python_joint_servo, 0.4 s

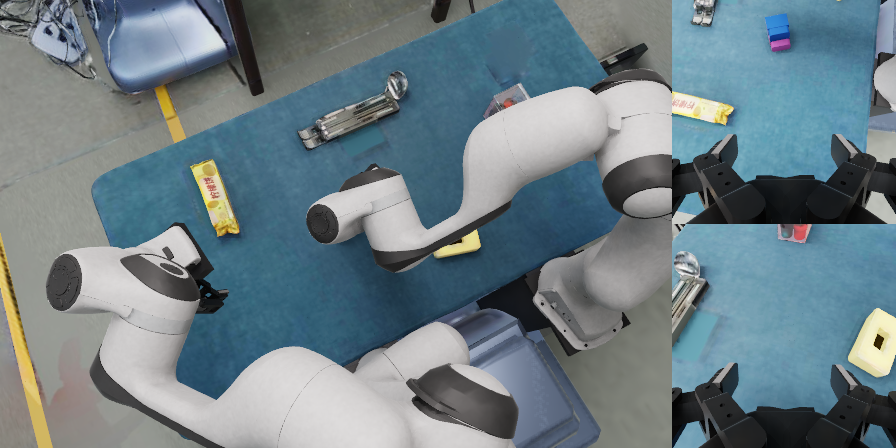R joints 14 20 45 -121 -43 102 112, 353 71 157, 20 -58 -79, -96 -27 -4, 85. L joints 8 -25 34 -134 -6 101 75, 316 475 334, 6 -37 -93, -99 -16 1, 85. Camera 52 346 1253, 26 -12 -96, -44 -90 0
right.servo_j([0.241, 0.357, 0.779, -2.107, -0.749, 1.774, 1.951])
right.gripper.move(0.085)
left.servo_j([0.144, -0.442, 0.585, -2.336, -0.096, 1.771, 1.304])
left.gripper.move(0.085)

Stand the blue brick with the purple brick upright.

right.servo_j([0.491, 0.669, 0.675, -1.782, -0.875, 1.536, 2.014])
